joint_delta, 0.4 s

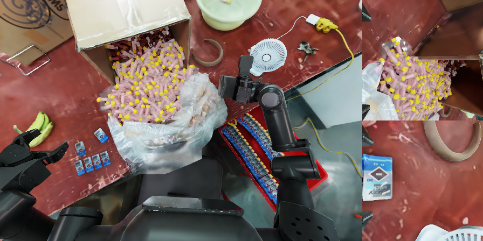R joints -27 -32 22 -93 -91 61 -62, 548 -243 36, 54 -6 -84, -9 -100 1, 84. L joints 30 24 68 -154 2 78 -87, 254 433 238, 75 -33 -57, -37 -93 4, 105. Camera 203 6 752, 20 0 -98, 2 -100 0

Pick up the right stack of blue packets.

R497503516518535488540501
